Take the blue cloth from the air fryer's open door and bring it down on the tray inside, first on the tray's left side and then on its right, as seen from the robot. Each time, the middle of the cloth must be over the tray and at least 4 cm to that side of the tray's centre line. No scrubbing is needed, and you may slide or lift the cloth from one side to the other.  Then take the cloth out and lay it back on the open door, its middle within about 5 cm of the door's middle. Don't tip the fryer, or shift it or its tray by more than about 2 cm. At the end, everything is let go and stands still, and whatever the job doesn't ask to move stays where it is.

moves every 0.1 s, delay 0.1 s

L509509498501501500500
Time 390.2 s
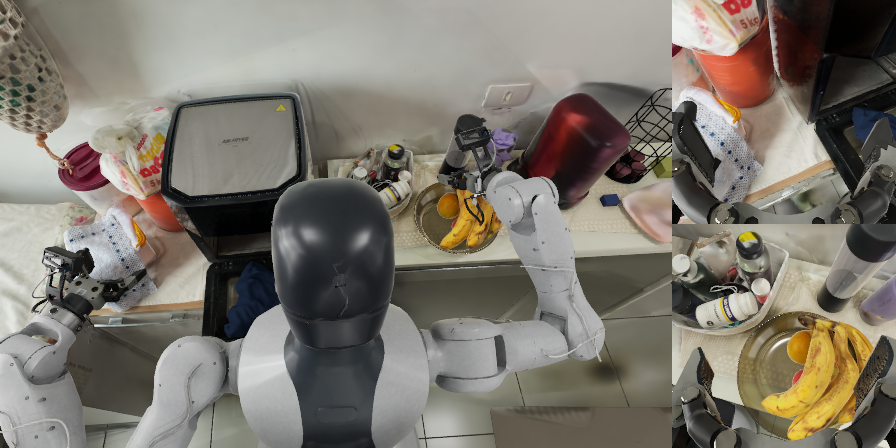C560 R574704408474560576595500532121e622718309 L382698345530524592595501469121e403702221

L519518496501502501500
L526523494502502501500
L528523494502502500500
L527523495502503500500
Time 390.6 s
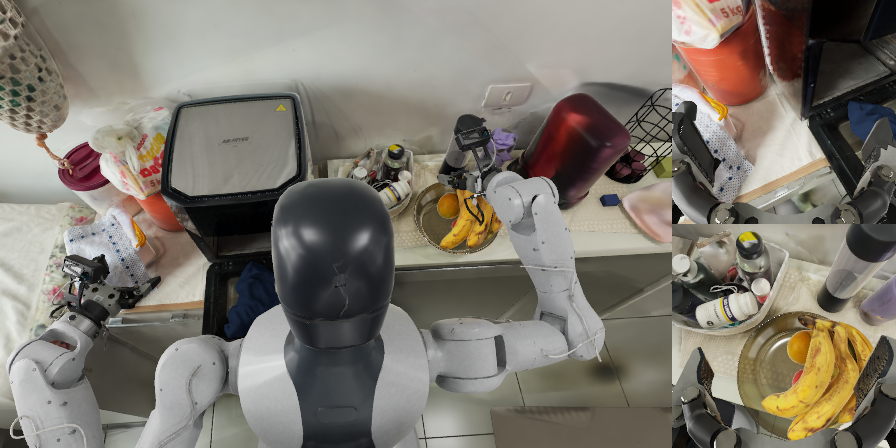C560 R574704408474560576595500532121e622718309 L390707343532524592594503467121e410708220

L527523495503503500500
L527523495503502500500
L527522495503502500500
L527522495503503500500
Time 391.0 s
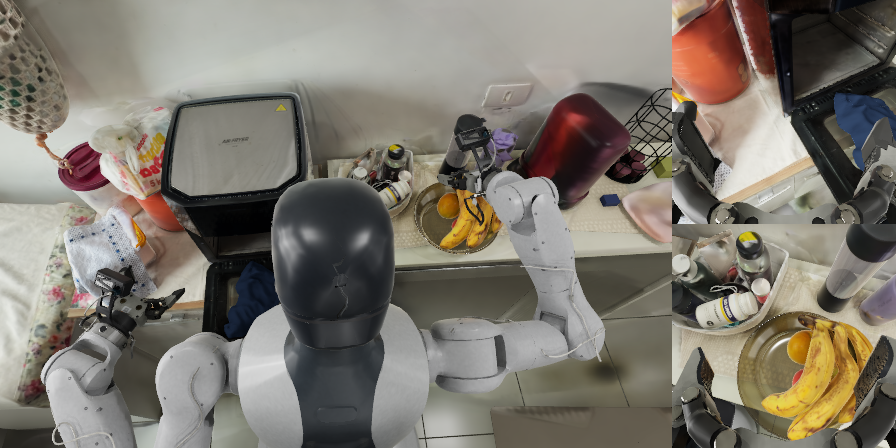C560 R574704408474560576595500532121e622718309 L401717341535522591593506463121e421716219

L527523495503502500500
L527522495502502500500e520475486
L529526493500503499500
L528526493501503499500
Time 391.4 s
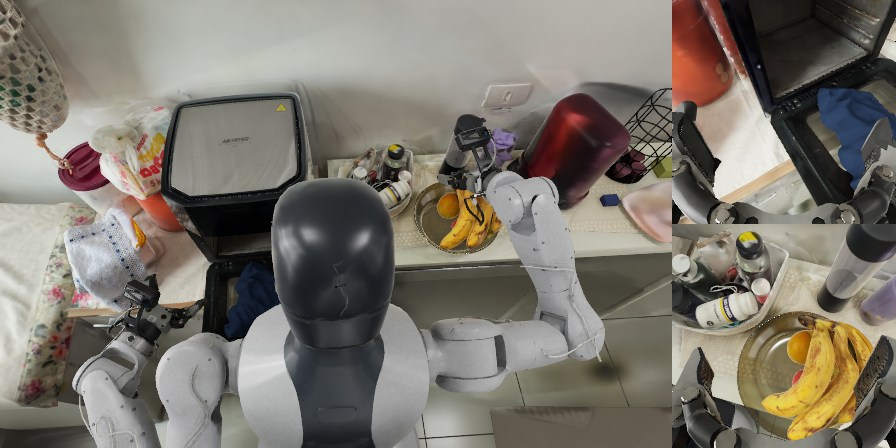C560 R574704408474560576595500532121e622718309 L411726339538519591591509460121e431715217

L526526494502503499500e514487494
L516515496e504486495
L506505498
hold
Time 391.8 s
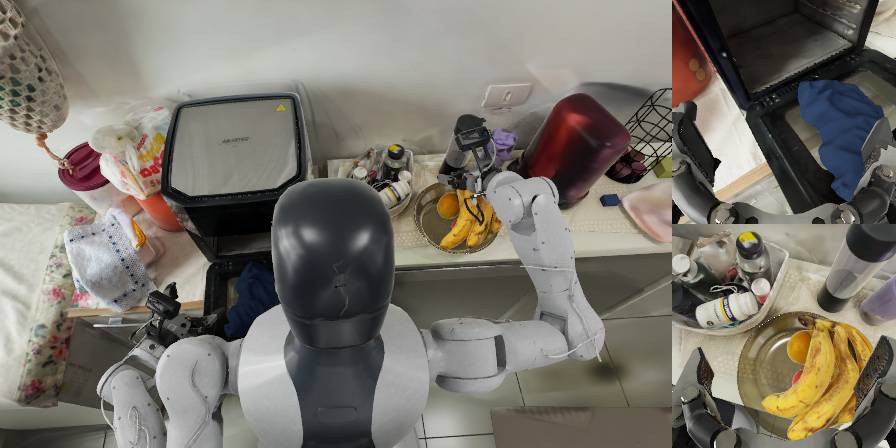C560 R574704408474560576595500532121e622718309 L418733337541517590590509458121e434711215

hold
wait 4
L508507500500501500500
L515514500501502501500
L522519500502503500500e507501500
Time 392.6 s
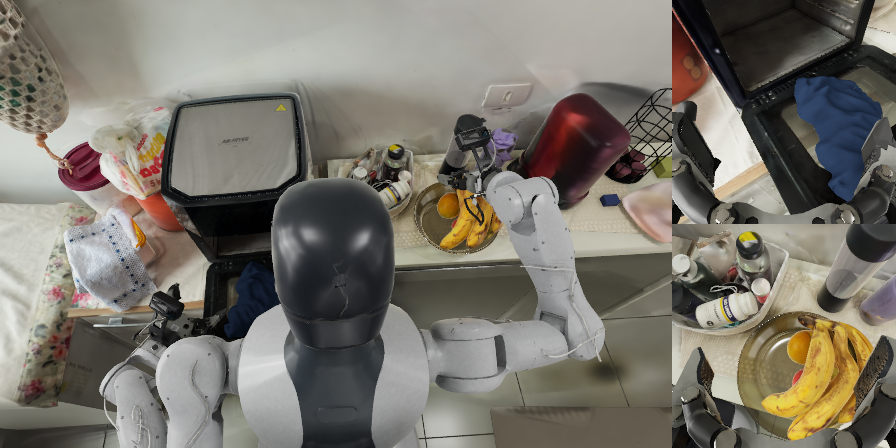C560 R574704408474560576595500532121e622718309 L421736337542517589589510456121e435711215

L525522500502503500500e502495498
L519520497
L516516496499501500500
L516516495e495484495
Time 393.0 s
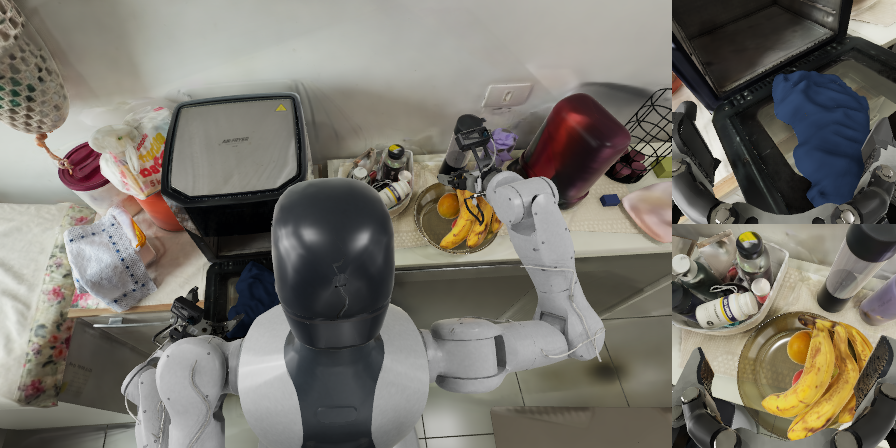C560 R574704408474560576595500532121e622718309 L429744336545517588587512453121e436710215

L516514496500500500500e487479494
L514511495
L509509496499501500500
L507508496e486486497
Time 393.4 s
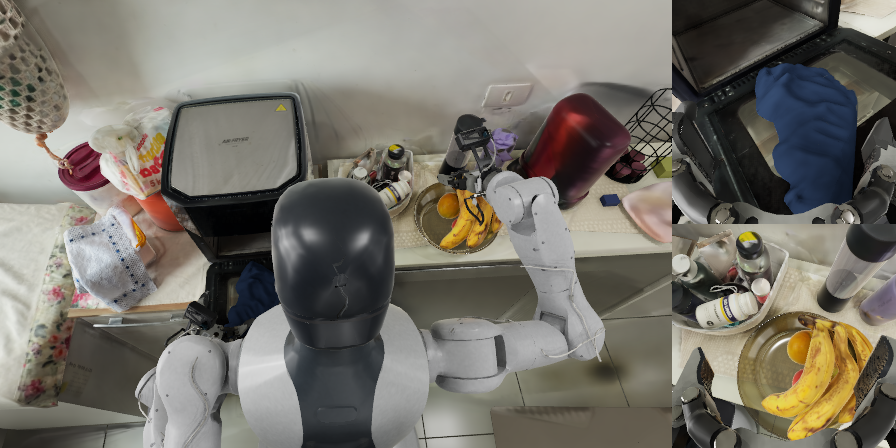C560 R574704408474560576595500532121e622718309 L434748335546517587587513452121e434705214

L507507496e483484497
L509507495498502500500
L505506497
L504505498
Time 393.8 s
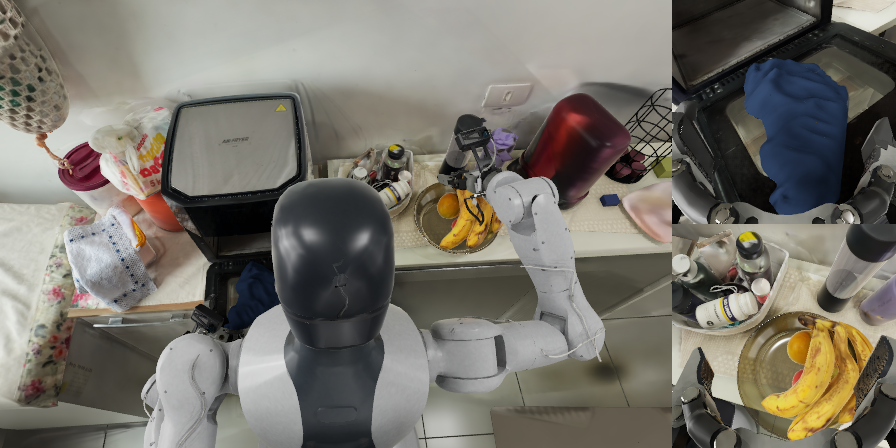C560 R574704408474560576595500532121e622718309 L437750334546518587586513451121e431701213

L504505498
L503505498e494494499
L503504498e494494499
L503503497
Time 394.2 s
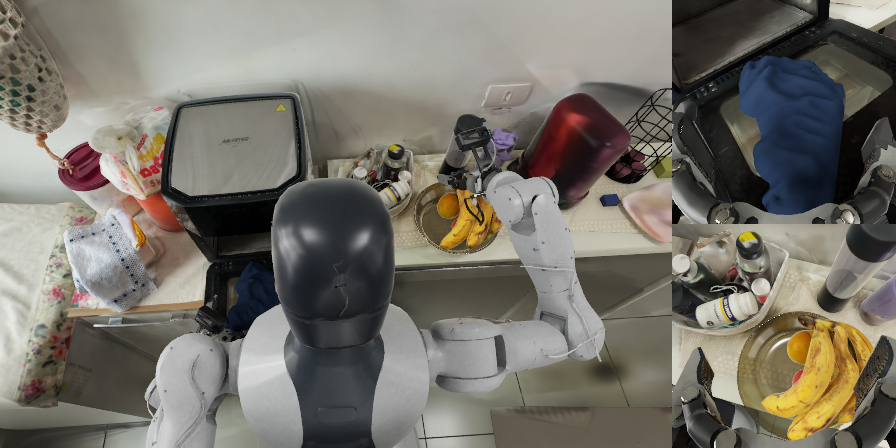C560 R574704408474560576595500532121e622718309 L439751334546518587586513451121e430700213

L500502499
hold
hold
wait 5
L501502500499499501500
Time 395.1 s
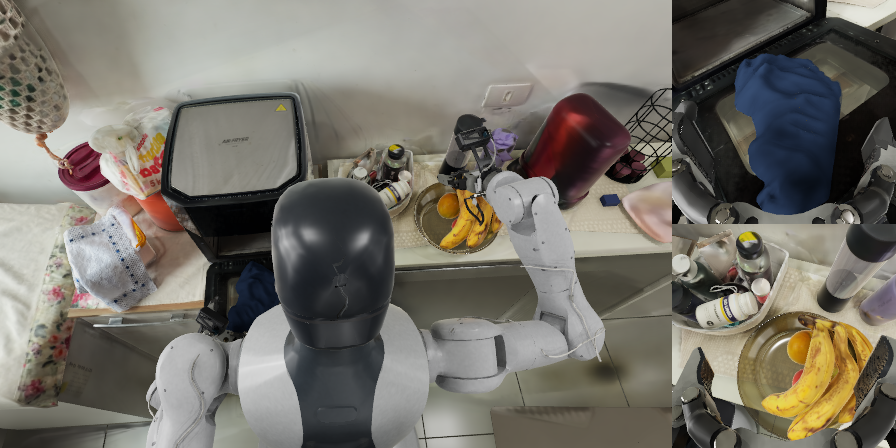C560 R574704408474560576595500532121e622718309 L439752333546518587586513451121e430700213

L501504501
L502504502499499501500
L501505502499499502500
L501505502499498502500
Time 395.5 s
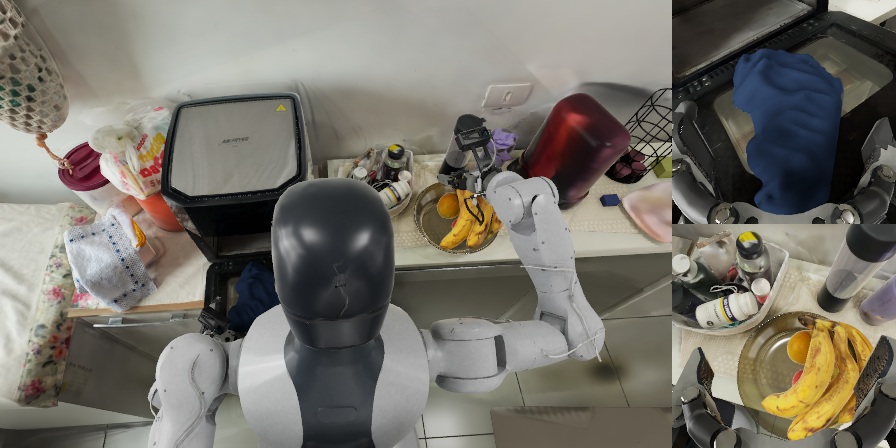C560 R574704408474560576595500532121e622718309 L439754334545521587587514452121e430700213

L502504503499498501500
L502503503499499501500
L502503503499499501500
L501503502499498501500
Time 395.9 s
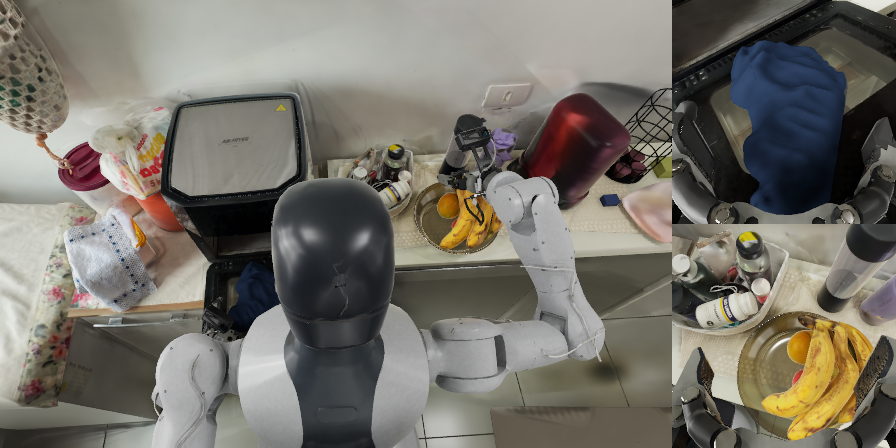C560 R574704408474560576595500532121e622718309 L439756335542524587587514454121e431701213

L502503502499498501500
L502504502499499501500
L502504503499499501500
L501504503499498502500
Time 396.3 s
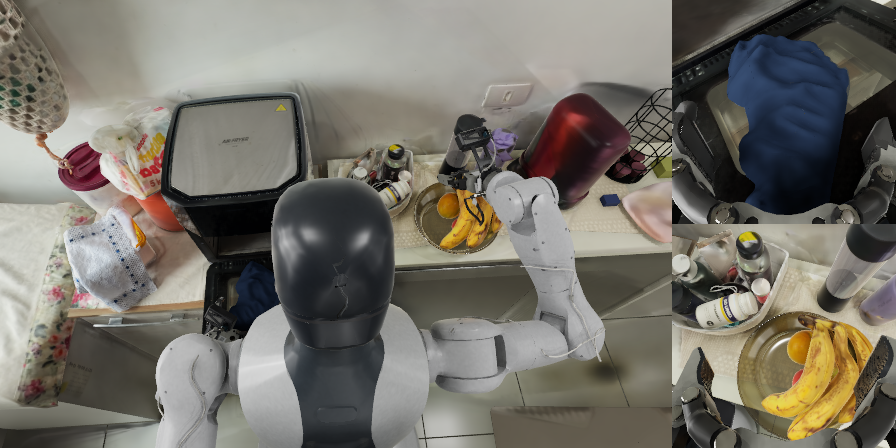C560 R574704408474560576595500532121e622718309 L440758335540526588588515455121e432702213

L501504502
L502503502499499501500
L501504502
L500503501
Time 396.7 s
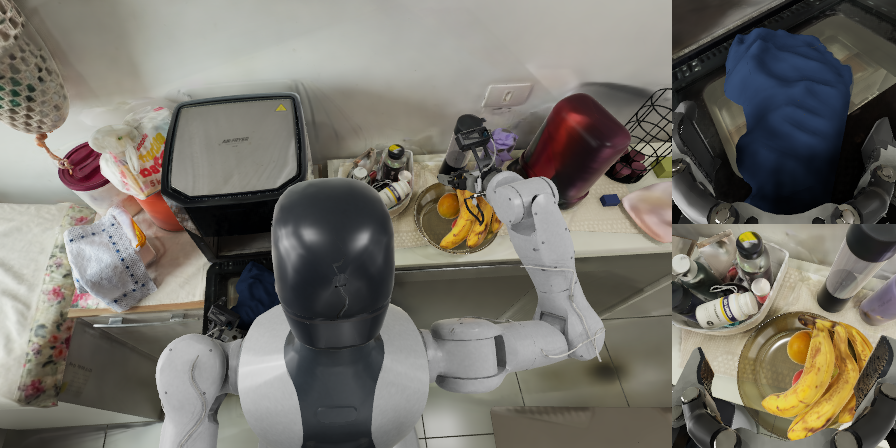C560 R574704408474560576595500532121e622718309 L440760336539528588589515456121e433703213

L500503501
L500504500
L500504500
L499505499
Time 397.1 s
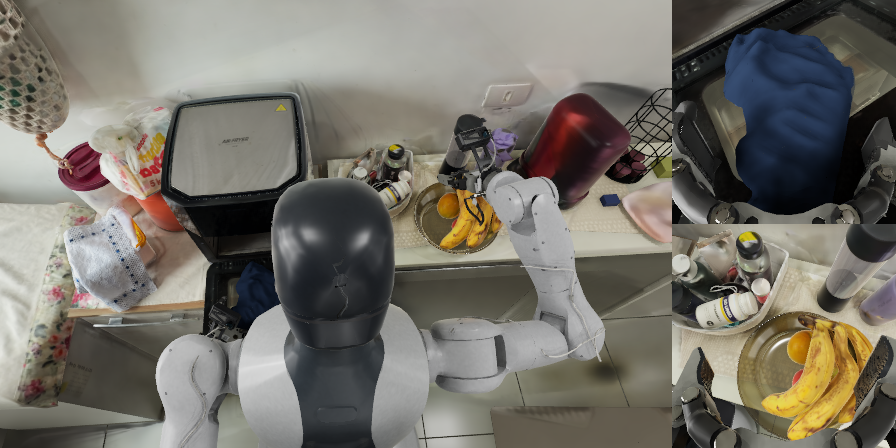C560 R574704408474560576595500532121e622718309 L440760337539527588589515457121e433704214

L500500500500500500500
hold
hold
hold
L499501499499499500482
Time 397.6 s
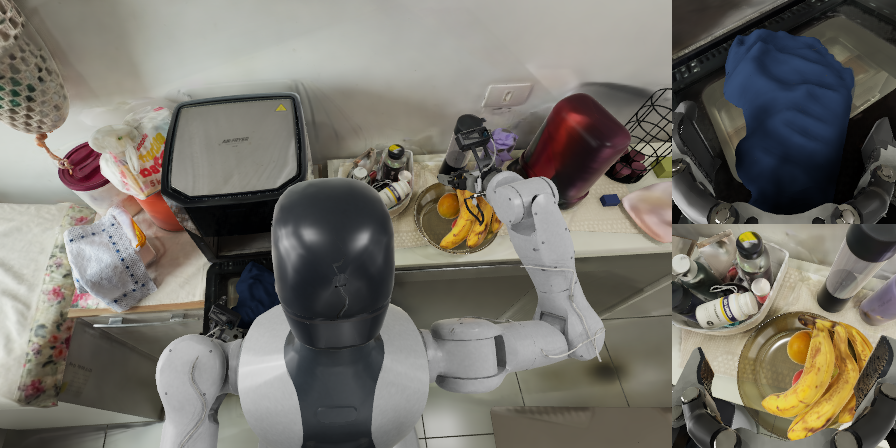C560 R574704408474560576595500532121e622718309 L440760337539527588589515457121e433704214

L497501498498499500482
L498500498499500501469
L499499499501501503479
L500499499502502505463
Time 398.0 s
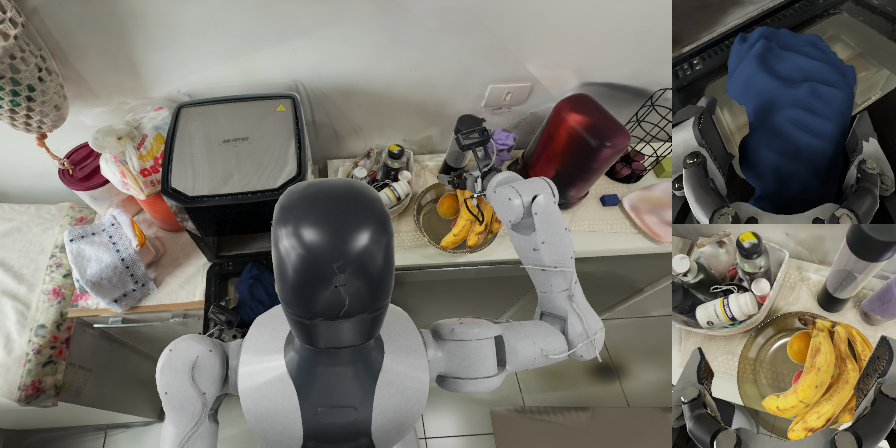C560 R574704408474560576595500532121e622718309 L440760336538528588589517457089e433703213

L500499500502502506471
L500499500502502506460
L501499499502501504463
L501499499501501502460
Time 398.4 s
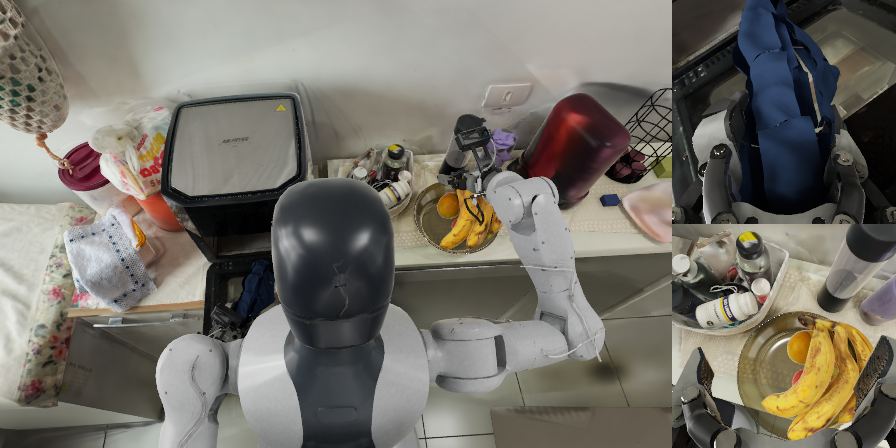C560 R574704408474560576595500532121e622718309 L439760336538528588586525456042e433703213

L501500499500501500460
L501501499499500500468
L501501499499500500468
L501501499499500500468
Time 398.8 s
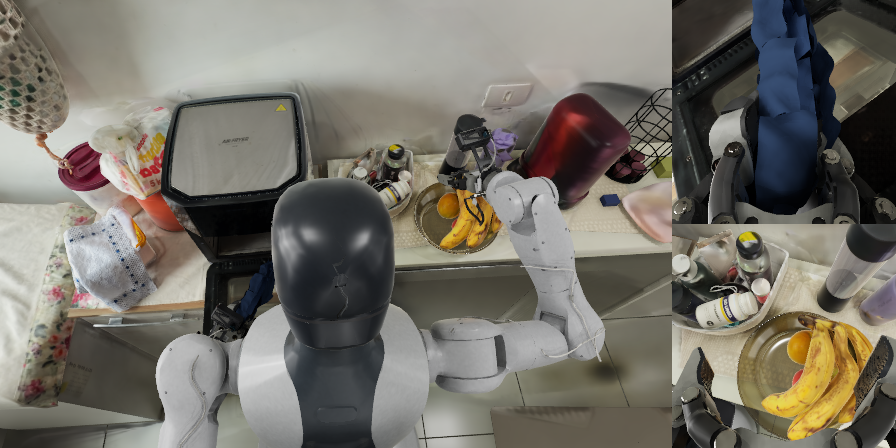C560 R574704408474560576595500532121e622718309 L440759336538528588586525455033e433702213

hold
hold
L500494501502499497490
L500487502505499494490
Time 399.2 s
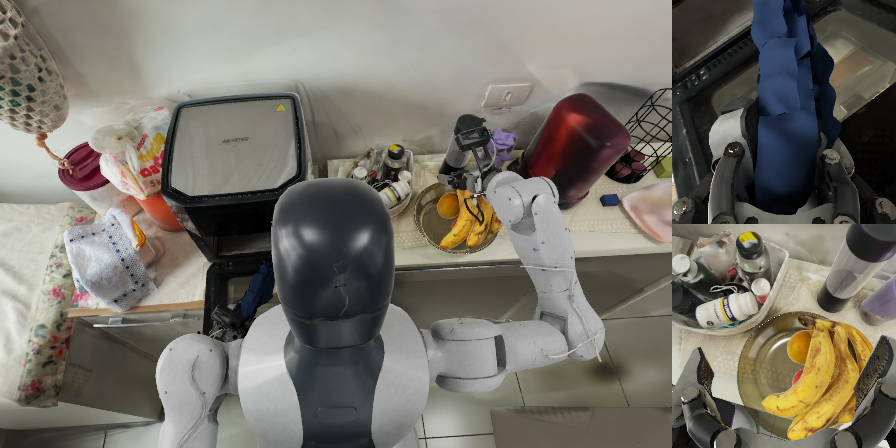C560 R574704408474560576595500532121e622718309 L440759336538527588586524455033e433702213

L499475505509498490490
L499468507512497487490
L498467508512497487490
L498470507511498488490
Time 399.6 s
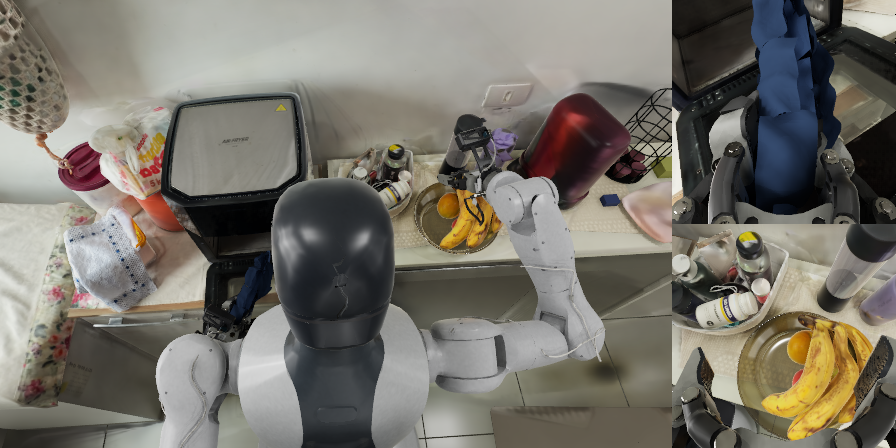C560 R574704408474560576595500532121e622718309 L440748338538508592591515461033e434703213

L499482504507499493490
L499494502502499498490
L499497501
L500496501
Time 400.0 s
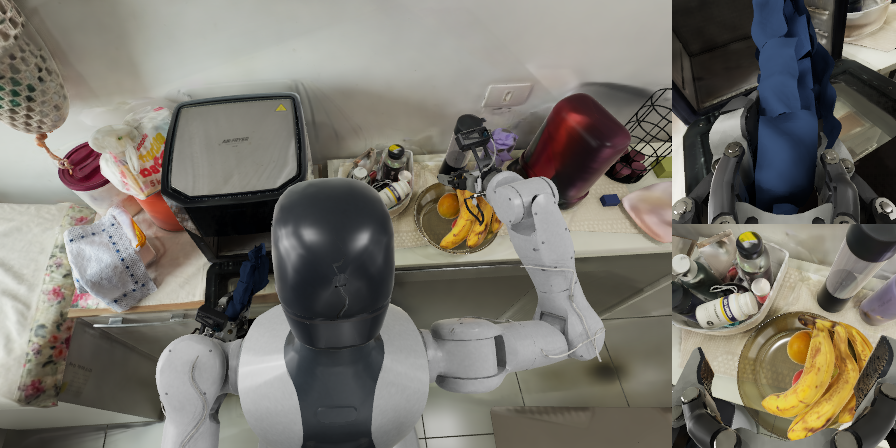C560 R574704408474560576595500532121e622718309 L440744339538502593592512462033e434704214

L500496501
L499497501
L499497501
L500498501
hold
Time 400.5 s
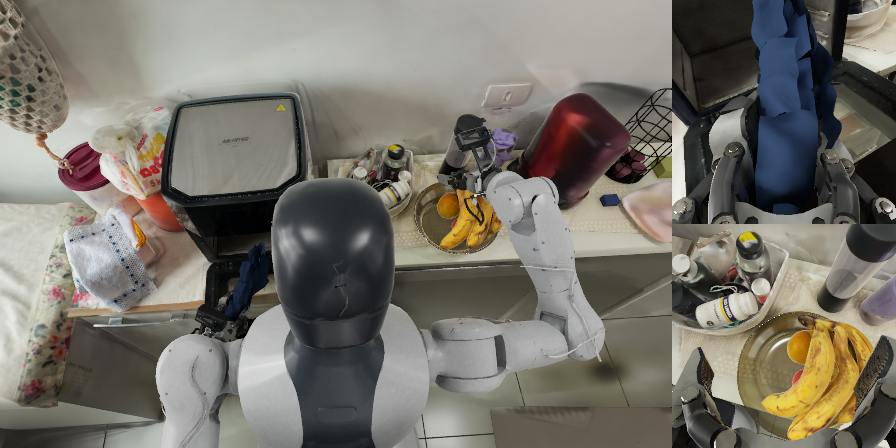C560 R574704408474560576595500532121e622718309 L440743339538501593592512462033e434705214

hold
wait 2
L496499513500502500490
L493498525500504499490
L491497533
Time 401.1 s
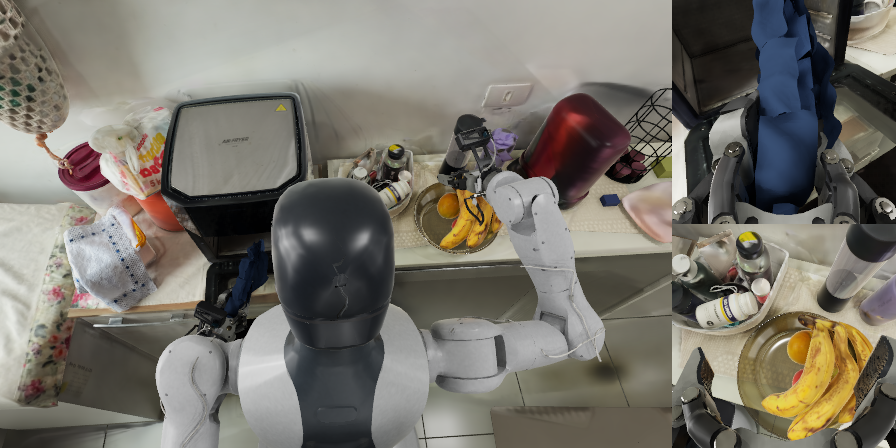C560 R574704408474560576595500532121e622718309 L438743344540501592591511461033e432710216

L491498535500500500490
L491498535
L491499535499495500490
L490501536499490501490
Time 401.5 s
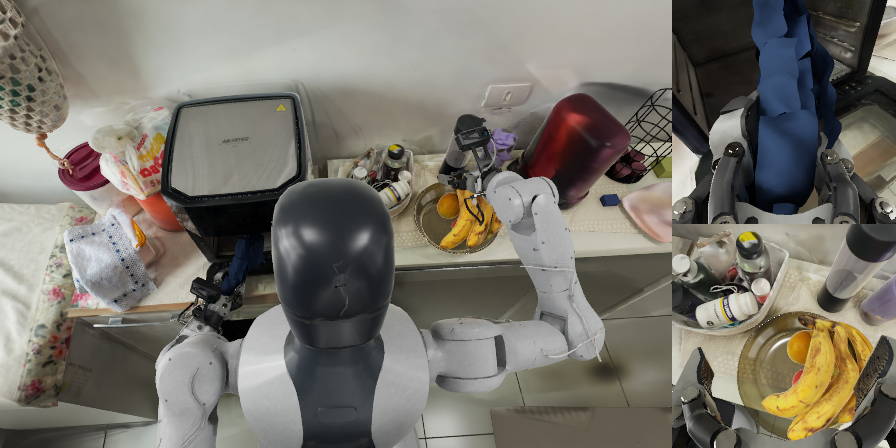C560 R574704408474560576595500532121e622718309 L433743358536503593592511464033e426724223

L493499532500490500490
L494500532500489500490
L492502534499487500490
L494502530499489499490
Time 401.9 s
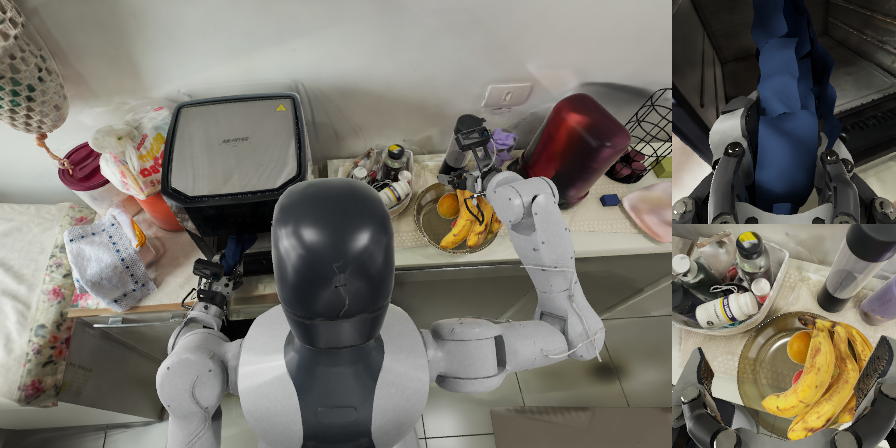C560 R574704408474560576595500532121e622718309 L429744372519504598597511481033e428735231

L496508526494492500490
L496514522490494501490
L497511519492496501490
L499505510496498501490
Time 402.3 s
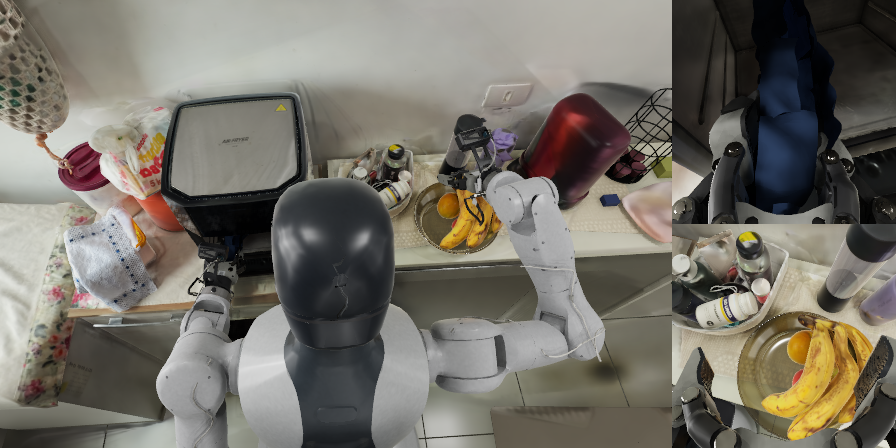C560 R574704408474560576595500532121e622718309 L427748381509515598599510489033e430743239

L500509504491499501490
L500514501486499501490
L501506501491499501490
L501504501492500501490
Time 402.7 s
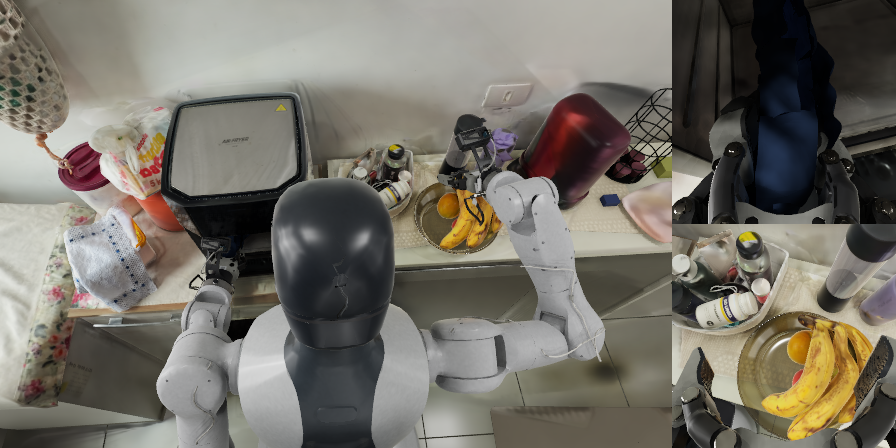C560 R574704408474560576595500532121e622718309 L427752382507528596599510490033e429747244

L501507500490500501490
L501505500491500501490
L501504500493500501490
L501504500491500501490
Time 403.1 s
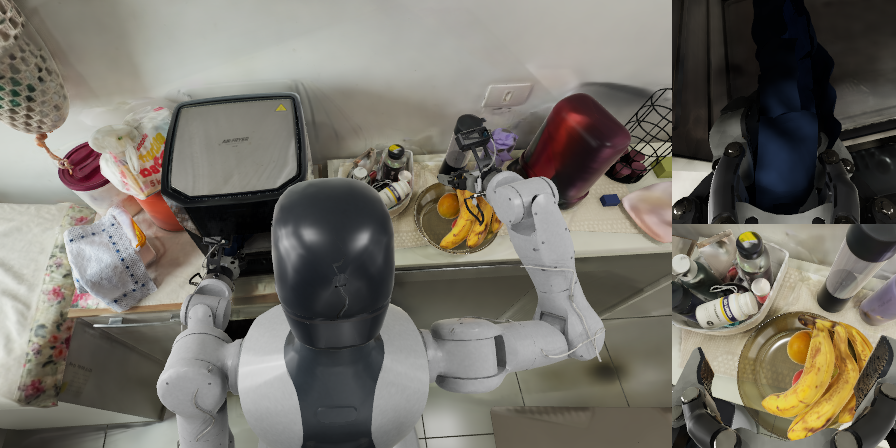C560 R574704408474560576595500532121e622718309 L426755382506541591599510489033e427750248

L501505499488500501490
L501501500490501501490
L501501500491501501490
L500501500495500501490
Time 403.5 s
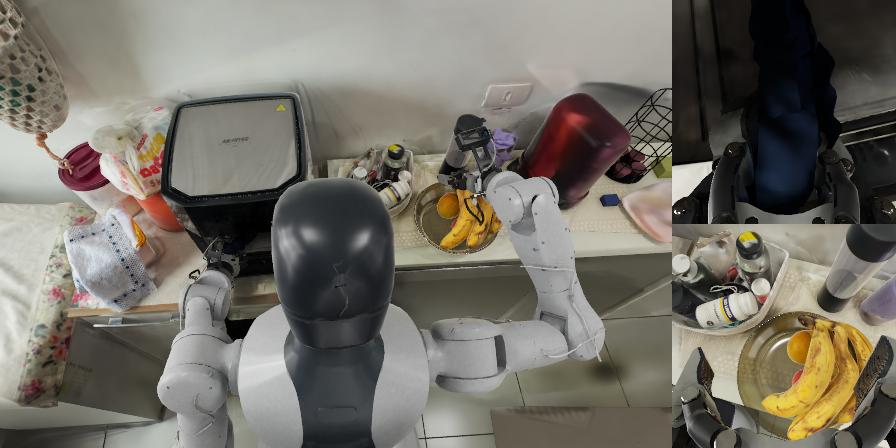C560 R574704408474560576595500532121e622718309 L427758381506555583599508488033e425752254

hold
hold
hold
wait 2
L501501498498504500490
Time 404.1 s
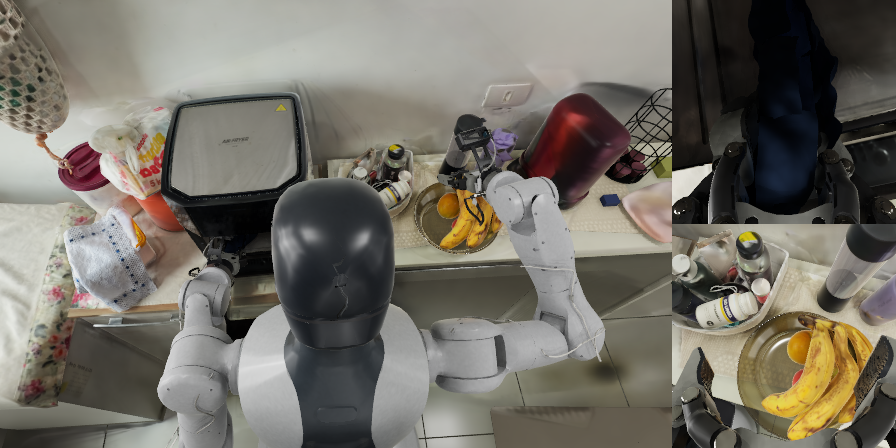C560 R574704408474560576595500532121e622718309 L427757381507556583599508486033e423753257

L503501497497507500490
L514500500498510501490
L528501503500512500490
L537501504501510500490
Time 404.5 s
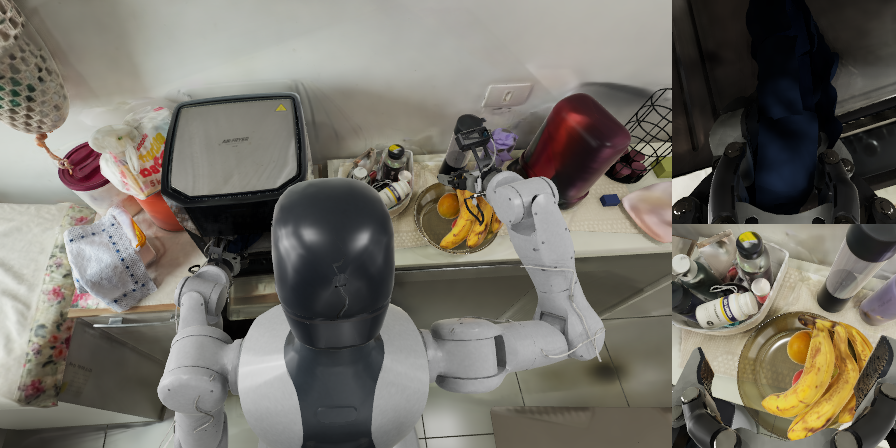C560 R574704408474560576595500532121e622718309 L433757381516557580596509474033e421753259

L537501503500506500490
L526500502500504499490
L523499501
L522500501499500500490
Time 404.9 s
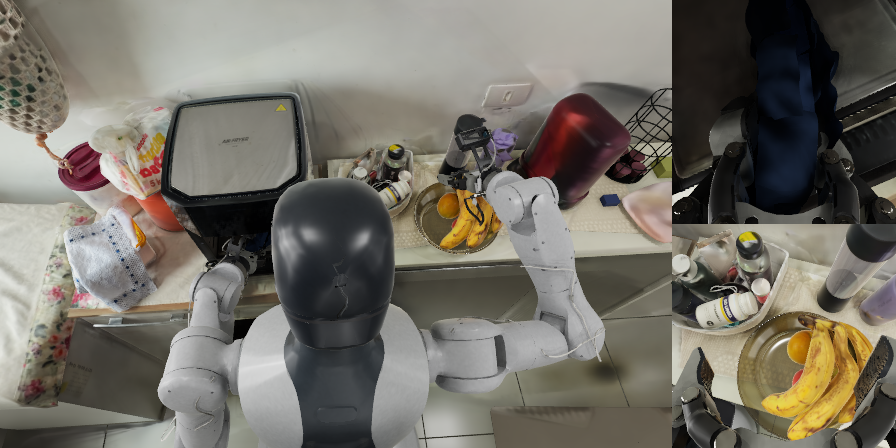C560 R574704408474560576595500532121e622718309 L444758382521557579595509469032e422754261

L524499501
L516498501
L513499500
L511500500
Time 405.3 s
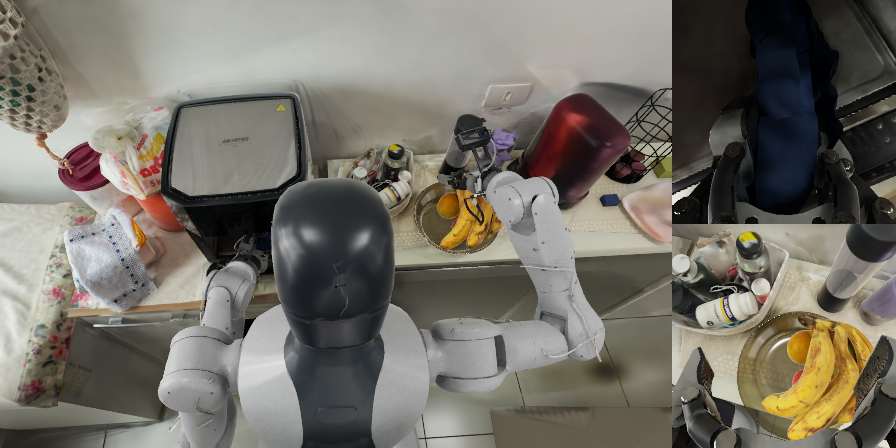C560 R574704408474560576595500532121e622718309 L450758382520558579595509469032e424755263

L512500500
L509500500e498501504
L508500500e497501505
L506500500
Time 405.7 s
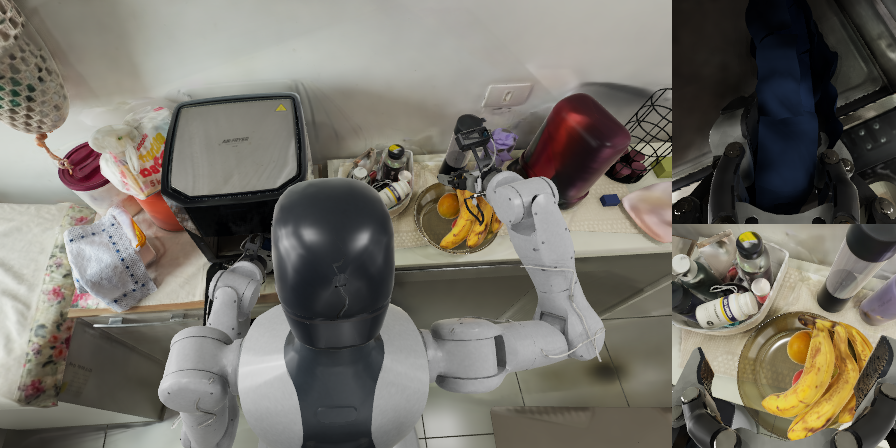C560 R574704408474560576595500532121e622718309 L454757382521558579595508469032e425756264

L506501500
L506501500
L505501501499500500490
L503501501
